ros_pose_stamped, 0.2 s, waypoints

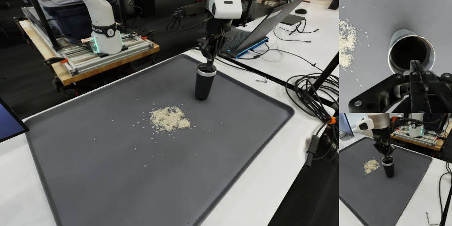R 611 114 165, -2 3 -100, -6 100 3, 1. Camera 921 -353 463, -52 46 -72, 65 76 2
pose: {position: {x: 0.6111, y: 0.1138, z: 0.1652}, orientation: {x: 0.028, y: -0.999, z: -0.015, w: 0.011}}
gripper: {position: 0.0007}

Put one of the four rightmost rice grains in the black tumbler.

pose: {position: {x: 0.5970, y: 0.1128, z: 0.1502}, orientation: {x: 0.003, y: -1.000, z: 0.000, w: 0.000}}
gripper: {position: 0.0000}
